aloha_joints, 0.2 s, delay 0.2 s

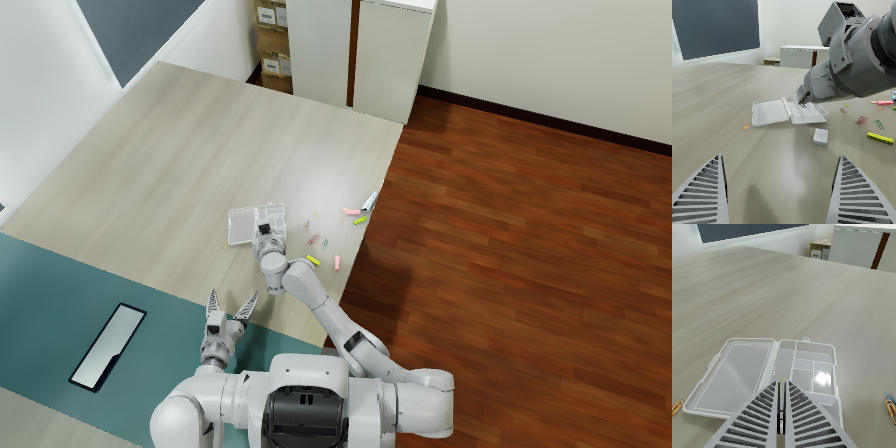R joints -28 14 -44 -98 42 -61 -56, 586 216 61, 76 28 -58, 34 -94 0, 5. L joints 126 -17 -7 -163 4 17 -19, 340 264 85, 93 1 -36, 1 -100 1, 119. Camera -126 -36 1244, 53 1 -85, 5 -100 2
[2.197, -0.303, -0.120, -2.849, 0.067, 0.295, -0.327, 0.99, -0.481, 0.251, -0.768, -1.708, 0.740, -1.062, -0.985, 0.04]

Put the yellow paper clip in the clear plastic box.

[2.197, -0.303, -0.120, -2.849, 0.067, 0.295, -0.327, 0.99, -0.476, 0.288, -0.776, -1.602, 0.638, -0.980, -0.908, 0.01]
